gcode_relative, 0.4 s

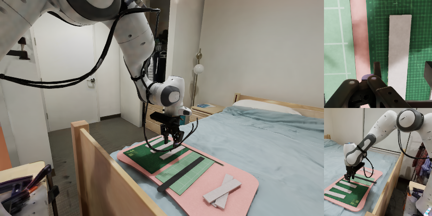R 642 43 88, 0 0 -100, -9 100 0, 55. Camera 156 -421 458, 64 72 -26, 76 -65 7

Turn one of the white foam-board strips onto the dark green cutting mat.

G91 G1 X4.3 Y1.6 Z-7.9 A0.0 B0.0 C0.0 S55.6
